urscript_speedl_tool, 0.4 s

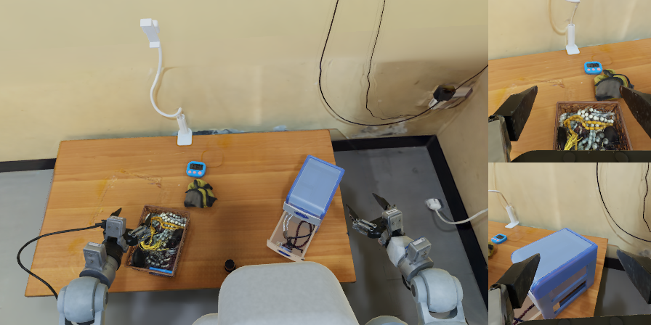R 318 956 426, -36 29 89, 92 -2 38, 85. L -320 980 403, 14 44 88, 99 2 -16, 89. Camera 1216, -1 87 50, 100 1 0

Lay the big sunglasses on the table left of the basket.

speedl(in_tool([-0.096, -0.111, -0.009, 0.15, -0.11, -0.06]), a=5) # right
rq_move(101) # right
speedl(in_tool([-0.084, -0.004, 0.027, 0.10, -0.42, 0.06]), a=5) # left
rq_move(78) # left
